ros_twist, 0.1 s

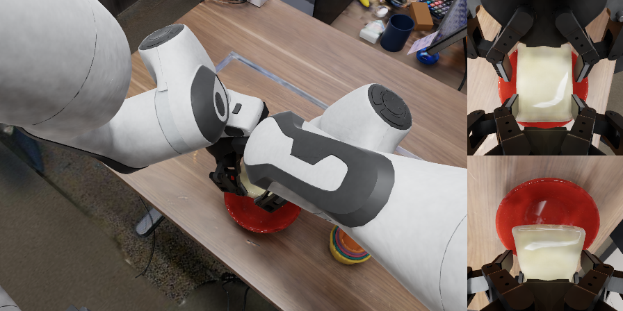R 451 172 111, -12 38 -92, -96 -29 0, 85. L 437 210 117, 11 -41 -90, -96 -28 2, 63. Camera 139 20 782, 41 31 -86, 62 -79 1

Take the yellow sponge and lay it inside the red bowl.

right_twist: {linear: {x: -0.006, y: 0.002, z: 0.001}, angular: {x: 0.00, y: 0.00, z: 0.00}}
right_gripper: {position: 0.085}
left_twist: {linear: {x: 0.000, y: 0.000, z: 0.000}, angular: {x: 0.00, y: 0.00, z: 0.00}}
left_gripper: {position: 0.045}
